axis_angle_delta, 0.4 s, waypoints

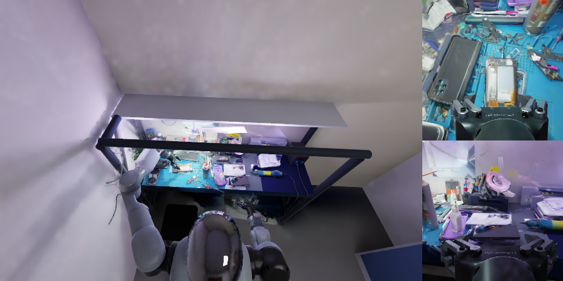R 416 -219 109, 95 14 -29, 15 -99 0, 102. L 651 268 48, 9 -41 -91, -98 -19 -2, 83. Camera -64 15 1239, 64 1 -77, 4 -100 2

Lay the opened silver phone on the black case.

left position: -1.1 0.3 -0.6; rotation: 0.00 0.44 -0.90 1.8; gripper: 8.3
